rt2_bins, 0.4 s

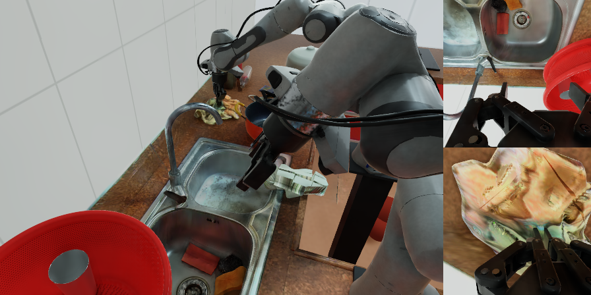R 703 -465 58, 2 2 -100, -63 78 0, 9. L 351 358 393, 48 -3 -88, 0 100 -3, 87. Camera 250 799 793, 26 -75 -60, -94 -33 0

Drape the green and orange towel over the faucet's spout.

0 140 185 129 128 129 54 254 128 128 128 128 128 128 0
